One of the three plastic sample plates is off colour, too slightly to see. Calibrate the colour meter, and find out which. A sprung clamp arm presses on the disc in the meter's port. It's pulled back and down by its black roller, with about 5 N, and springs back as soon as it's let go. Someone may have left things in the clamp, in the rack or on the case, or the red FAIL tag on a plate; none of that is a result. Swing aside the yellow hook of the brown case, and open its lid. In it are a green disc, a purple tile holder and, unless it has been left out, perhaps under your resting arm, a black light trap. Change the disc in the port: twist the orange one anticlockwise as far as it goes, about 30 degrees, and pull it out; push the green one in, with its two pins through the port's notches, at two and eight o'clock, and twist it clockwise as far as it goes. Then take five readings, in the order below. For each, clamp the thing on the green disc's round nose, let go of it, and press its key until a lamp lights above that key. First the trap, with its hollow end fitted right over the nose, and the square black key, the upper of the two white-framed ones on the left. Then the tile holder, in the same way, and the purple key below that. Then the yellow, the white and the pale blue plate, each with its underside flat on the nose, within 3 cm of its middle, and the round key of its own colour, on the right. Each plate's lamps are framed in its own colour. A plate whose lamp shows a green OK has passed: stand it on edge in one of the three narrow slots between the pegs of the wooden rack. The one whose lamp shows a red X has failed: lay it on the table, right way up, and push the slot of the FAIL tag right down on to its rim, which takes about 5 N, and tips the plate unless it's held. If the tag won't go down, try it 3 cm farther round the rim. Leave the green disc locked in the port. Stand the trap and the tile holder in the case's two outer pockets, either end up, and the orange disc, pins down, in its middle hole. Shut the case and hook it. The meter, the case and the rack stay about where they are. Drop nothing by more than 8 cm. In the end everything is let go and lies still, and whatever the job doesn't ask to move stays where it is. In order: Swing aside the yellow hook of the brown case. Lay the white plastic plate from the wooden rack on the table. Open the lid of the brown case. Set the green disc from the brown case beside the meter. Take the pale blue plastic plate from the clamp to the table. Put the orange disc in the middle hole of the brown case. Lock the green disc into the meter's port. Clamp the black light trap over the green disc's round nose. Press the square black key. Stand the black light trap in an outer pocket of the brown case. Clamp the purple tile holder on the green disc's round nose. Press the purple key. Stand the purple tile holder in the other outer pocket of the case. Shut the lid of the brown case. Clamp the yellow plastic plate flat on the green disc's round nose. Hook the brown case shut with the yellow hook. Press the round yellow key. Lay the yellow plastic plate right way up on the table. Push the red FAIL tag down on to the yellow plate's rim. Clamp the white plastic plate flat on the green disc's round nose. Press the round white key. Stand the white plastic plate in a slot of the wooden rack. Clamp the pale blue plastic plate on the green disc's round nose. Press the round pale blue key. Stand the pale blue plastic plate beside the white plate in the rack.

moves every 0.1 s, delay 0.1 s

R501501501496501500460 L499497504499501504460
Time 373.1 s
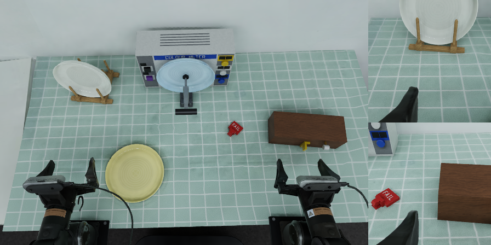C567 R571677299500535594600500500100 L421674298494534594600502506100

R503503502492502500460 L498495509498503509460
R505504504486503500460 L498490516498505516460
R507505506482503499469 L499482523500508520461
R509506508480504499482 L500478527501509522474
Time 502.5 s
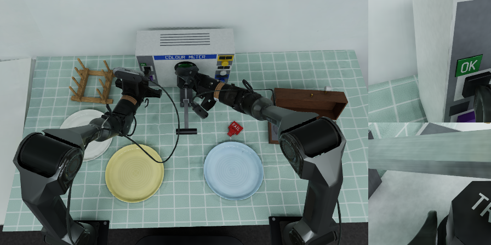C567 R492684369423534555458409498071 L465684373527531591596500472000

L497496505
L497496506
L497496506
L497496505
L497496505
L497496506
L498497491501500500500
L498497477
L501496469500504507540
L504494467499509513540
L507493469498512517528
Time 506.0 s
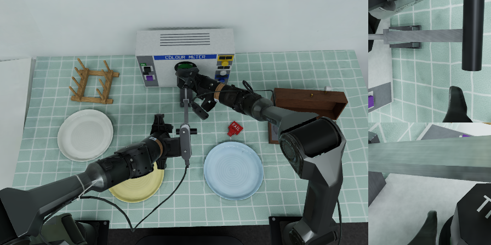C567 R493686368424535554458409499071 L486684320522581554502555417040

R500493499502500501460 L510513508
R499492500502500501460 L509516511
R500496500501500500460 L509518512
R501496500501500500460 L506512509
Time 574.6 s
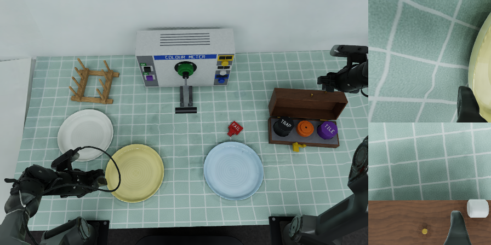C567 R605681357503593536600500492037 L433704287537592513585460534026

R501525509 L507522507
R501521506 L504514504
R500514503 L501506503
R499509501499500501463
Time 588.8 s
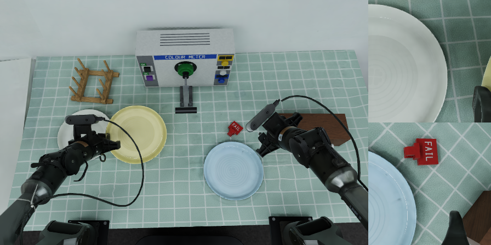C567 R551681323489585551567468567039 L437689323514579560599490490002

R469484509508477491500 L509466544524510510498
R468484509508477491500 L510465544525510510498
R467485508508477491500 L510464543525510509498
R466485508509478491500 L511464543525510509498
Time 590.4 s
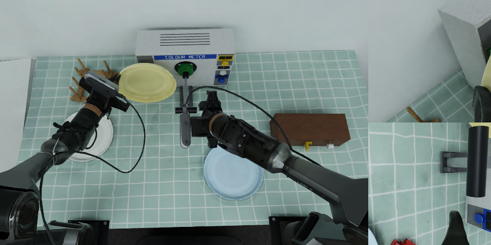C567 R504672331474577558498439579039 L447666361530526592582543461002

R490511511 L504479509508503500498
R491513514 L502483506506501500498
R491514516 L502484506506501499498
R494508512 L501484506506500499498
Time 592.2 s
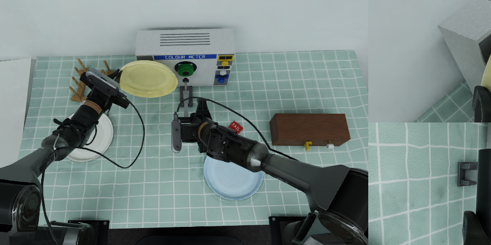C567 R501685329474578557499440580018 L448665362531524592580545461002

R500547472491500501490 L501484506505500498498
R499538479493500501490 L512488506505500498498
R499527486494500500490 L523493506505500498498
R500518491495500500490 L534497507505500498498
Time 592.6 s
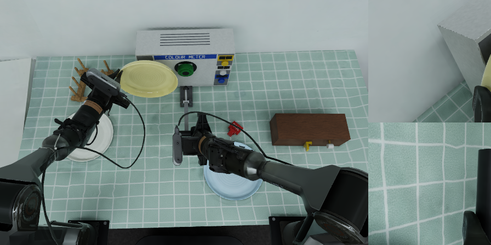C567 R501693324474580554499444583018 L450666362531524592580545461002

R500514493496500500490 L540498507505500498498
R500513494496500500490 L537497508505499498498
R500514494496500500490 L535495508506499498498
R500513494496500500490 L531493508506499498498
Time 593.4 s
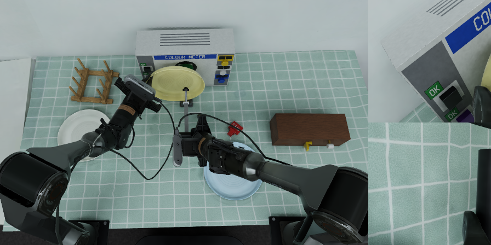C567 R501693323474580554499444583018 L470673363531523592580546461002

R500513494496500500490 L514491508504500498498
R499512494497500500490 L513492508504500499498
R499512494497500500490 L513492508504500499498
R500512494497500500490 L512493507503500499498
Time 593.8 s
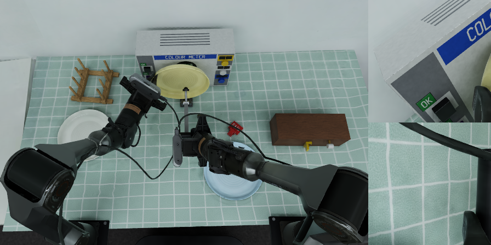C567 R501694323474580553499444583018 L473674364531522592580546462002

R500512494496500500490 L512494507
R500512494496500500490 L512492507503500499499
R500512494496500500490 L509489507504500498499
R500512494497500500490 L506487506504500498499
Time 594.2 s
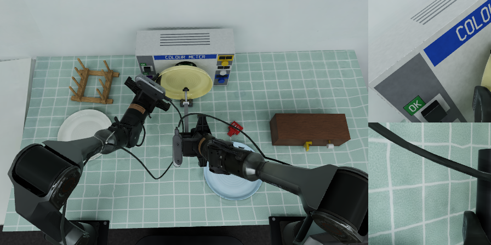C567 R501694323474581553499445583018 L475676365531523592580546461002

R500511495 L504485505504500498498
R500511495497500500490 L504484505504500498499
R500512494497500500490 L504484505504500498498
R500512494497500500490 L504485505504500498499
R500512494497500501490 L504485505504500498499
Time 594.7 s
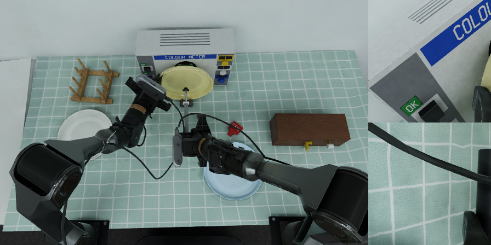C567 R501694323474581553499445583018 L475676365531524592579547461002

R500511495497500500490 L504484505504500498499
R500511494496500500490 L504485505504500498499
R500511494496500500490 L504485505504500498499
R500511495497500500490 L504484505504500498499
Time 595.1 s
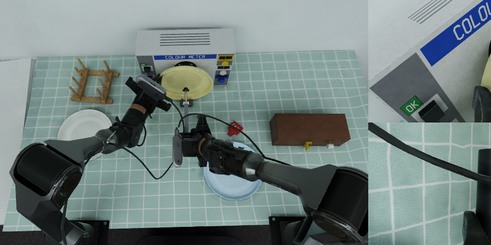C567 R501694323474581553499445583018 L475676365531524592579547461002

R500511495497500500490 L504484505504500498499
R500511495497500500490 L504485505504500498499
R500511495497500500490 L504484505504500497499
R500511495497500500490 L504484505504500497499
R500511495497500500490 L504485505504500498499
R500511495497500500490 L504485505504500498499
R500511495497500500490 L504484505504500497499
R500511495497500500490 L504484505504500497499
R500511495497500500490 L504484505504500497499
R500511495497500500490 L504484505504500498499
R500511495497500500490 L504484505504500498499
R500511495497500500490 L504487504503500498499
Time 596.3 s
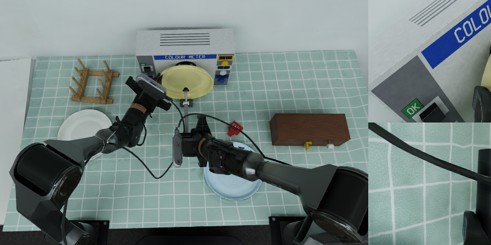C567 R501694323474581553499445583018 L476676365531523592580547462002

R500511495497500500490 L503489503503500498499
R500511495497500500490 L503489503503500498499
R500511495497500500490 L503489503503500498499
R500511495497500500490 L504484507503500498499
R500511495497500500490 L505480510503500499499
R500499500499500501490 L505481512503501499499
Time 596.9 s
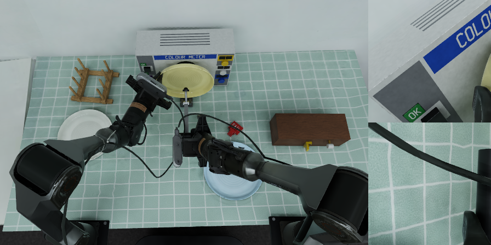C567 R501694323474581553499445583018 L476674366532522592580547462002

R500488506500500501490 L503485512504501499499
R499477513502500500490 L501488508503500499499
R499472517503500500490 L501490506
R499476515 L501492504
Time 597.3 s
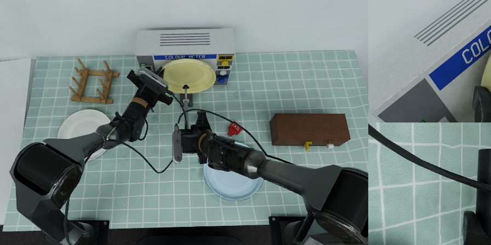C567 R501688327475580555499443582018 L477672368532521592580547462002

R499482514502499501490 L501492504
R499487511502499501490 L501492504
R499491509 L501492504
R499494506 L501492504
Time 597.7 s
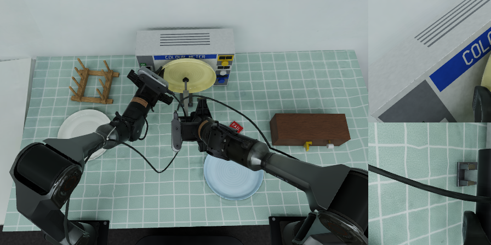C567 R501681333474577559499439579018 L477672368532521592580547462002

R499497502 L501493503
R500500500499500500490 L501493503
R500500500 L500494503
R499499501 L500494502
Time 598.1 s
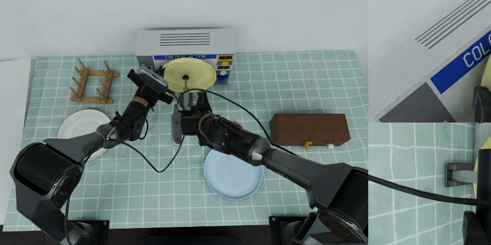C567 R501679335474576559499438579018 L477672369532520592580547462002

R499498501499500500490 L500494502
R500498501 L501495502
L501495502
L500495502
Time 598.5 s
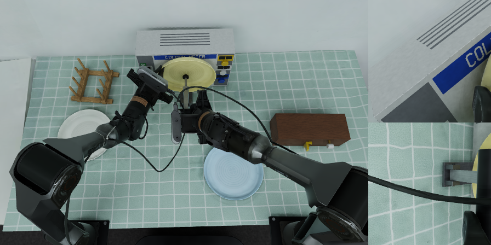C567 R501678336474577559499439579018 L477671369532520593580547462002

R499499500500500501523 L500495502
R499499500501500501523 L501495502
R499499500501500501517 L501495502
L501495502
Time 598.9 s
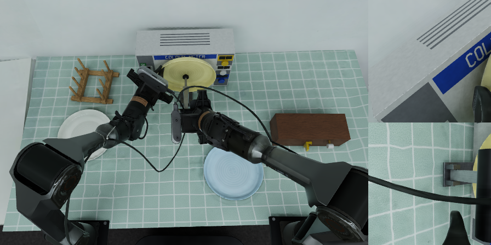C567 R501678336474577559499439579039 L477671369532520593580547462002

L501495502
L501495502
L500495502
L500495502502500499524
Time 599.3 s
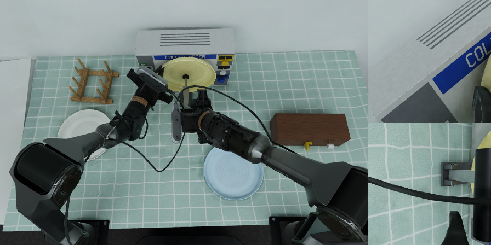C567 R501678336474576559499438579039 L477671369532520593580547462002

L501495502502500499524
L501495502502500499516
L501495502
L500495502
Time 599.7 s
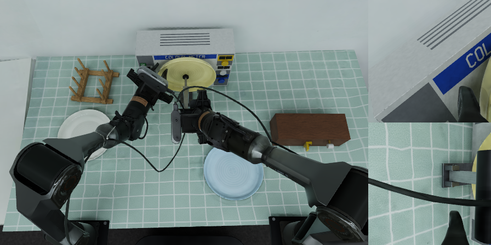C567 R501678336474576559499439579039 L477671369532520593580547462026

L500495502
L501496502
L501496501
L501496502
L500496502
L500496502
L500496502
L500496502
L501496501
L501497501
L501497501
L500497501
L500497501
L500497501
L500498501
L500498501
L500498501
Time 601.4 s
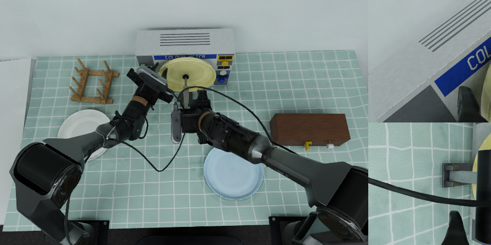C567 R501678336474576559499439579039 L477671369532519593580547463026

L500498501
L501498501
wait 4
R504488492499501501500
R509476484499501502500
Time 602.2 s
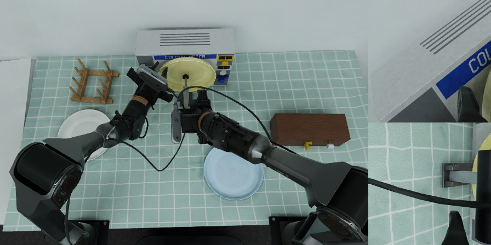C567 R501677336473576559500438579039 L477670369532518593580547463026

R513473487498506509461
R515477493497510514461
R514485501496512518476
R513488507496513520500
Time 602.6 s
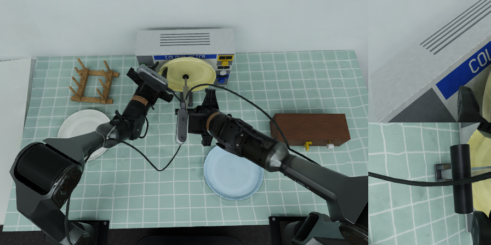C567 R505668333468573561513440579000 L477670369532518593580547463026

R511492513496514522500
R510495516496514522500
R509500519496514522500
R509503521497514522500
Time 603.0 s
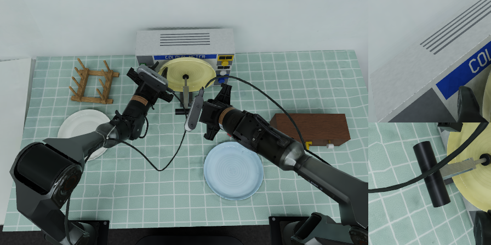C567 R508666337462567564538449577000 L477670369532518593580547463026

R509505523497514523500
R509506524497515523500
R509509525496515522500
R509511524496515522500
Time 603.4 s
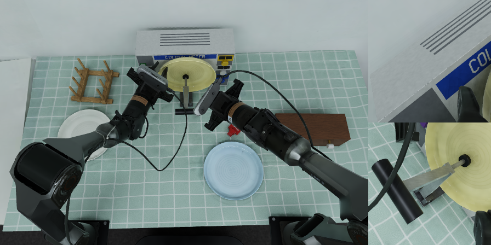C567 R511667344456558569561462570000 L477670369532518593580547463026

R510511524497515521500
R511510523497515521500
R512509523498515521500
R512510523498516521500
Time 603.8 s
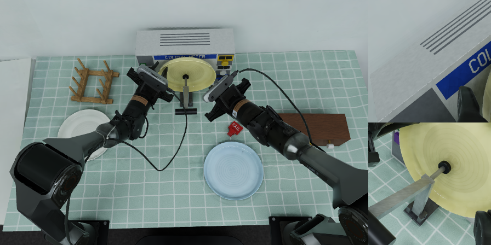C567 R514669351455549575578480559000 L477670369532518593580547463026

R513511523498516521500
R514511523498516521500
R515511522498516521500
R515511522499516520500
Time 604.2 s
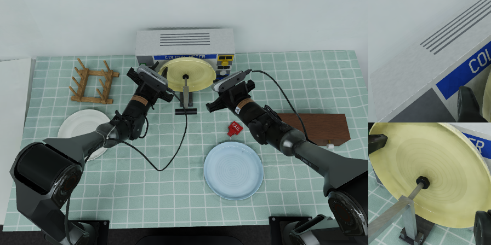C567 R517671358458540581589500546000 L477670369532518593580547463026

R515512521499516520500
R516512521499516520500
R517511520499516520500
R516510518499515518500
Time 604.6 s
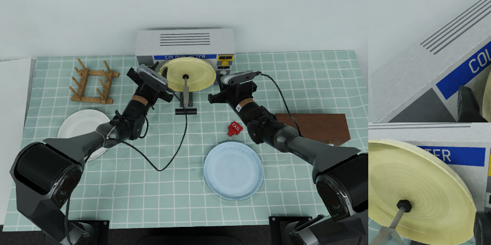C567 R521673364464532588593521530000 L477670369532518593580547463026

R514509514499512514500
R510508513499507508500
R507506512499504503500
R504505513
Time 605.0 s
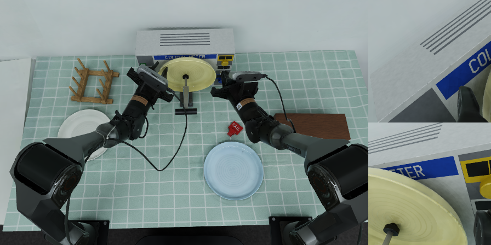C567 R524675367469529591592533521000 L477670369532518593580547463026

R502502514
R502503513
R502505513
R502506510
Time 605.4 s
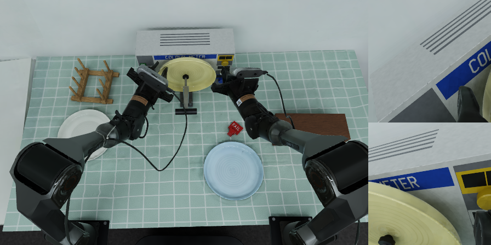C567 R524674371470527591592533521000 L477670369532518593580547463026

R502506507
R502506504
R502506504
R502506504
R502505504
R502506504
R502506504
R502505504
R502505504
R502505504
R502505504
R502505504
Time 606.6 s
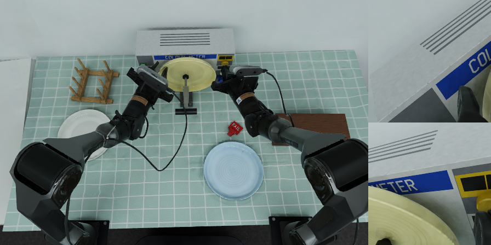C567 R524674371470528591592533520000 L477670369532518593580547463026

R501505503
R501503501
hold
hold
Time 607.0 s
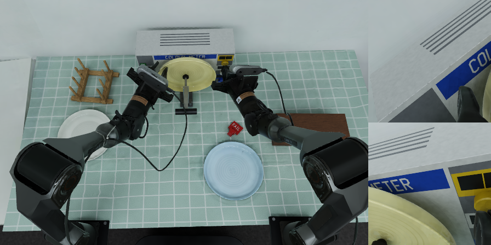C567 R525675372470529591592533520000 L477670369532518593580547463026

hold
R501500504
R501500507501501500500
R501499508
R501499508
R502498508
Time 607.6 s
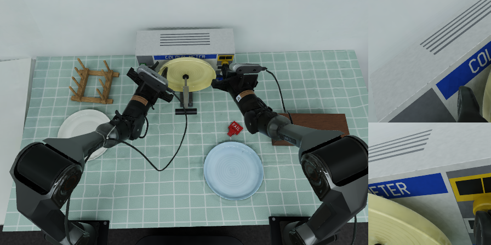C567 R525675374471528591592533519000 L477670369532518593580547463026

R503498509
R503498507
R502498505
R502498504
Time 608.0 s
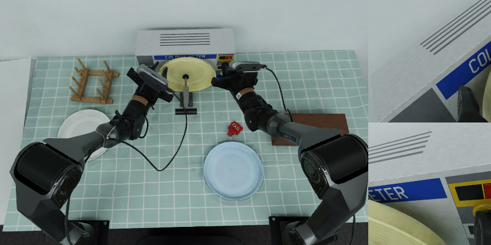C567 R525676375470529591593532520000 L477670369532518593580547463026

R503498504
R503498504
R503498504
R503498504
R503498504
R502498504
R503498504
R502498490501500499500
R502498477501500497500
R500497472501496491540
R498492473502492486540
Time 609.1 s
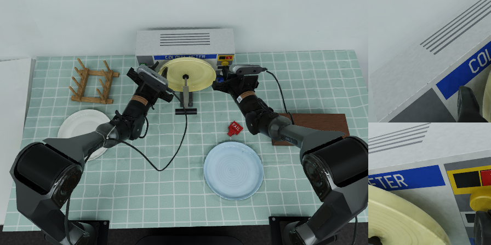C567 R526677370471531590593529520012 L477670369532518593580547463026

R495490476502489482528
R494493477501487480508
R493495478501486479500
R493496478500486479500
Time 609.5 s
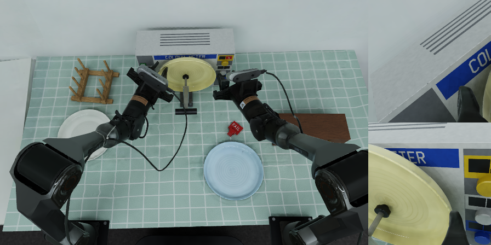C567 R524674364466536587594510533039 L477670369532518593580547463026

R493497478500486479500
R493497478500486479500
R493496478501486479500
R494496478501486479500
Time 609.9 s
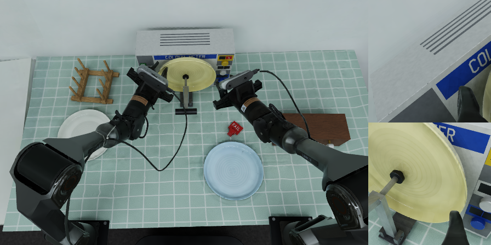C567 R523674358462545581588490547039 L477670369532518593580547463026

R494495478502486479500
R494494478502486480500
R494493479502486480500
R495492479502486480500
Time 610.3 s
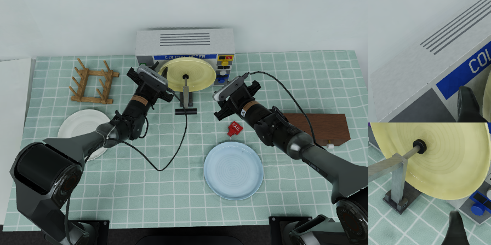C567 R522673351461554575575471560039 L477670369532518593580547463026

R495492479502485480500
R496492479502485480500
R496492479502485480500
R497492479502486480500
